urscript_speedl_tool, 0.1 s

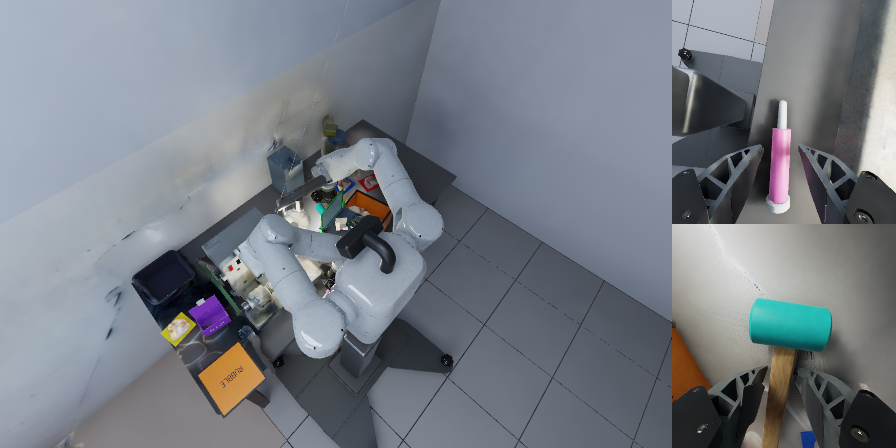R -7 1239 938, 6 100 4, -61 0 79, 33. L -3 1240 525, -24 97 -9, -82 -15 55, 36. Camera 1260, 1 83 56, 100 -1 0

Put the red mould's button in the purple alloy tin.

speedl(in_tool([0.000, 0.000, 0.000, 0.00, 0.00, 0.00]), a=5) # right
rq_move(147) # right
speedl(in_tool([0.000, 0.000, 0.000, 0.01, -0.02, -0.01]), a=5) # left
rq_move(131) # left
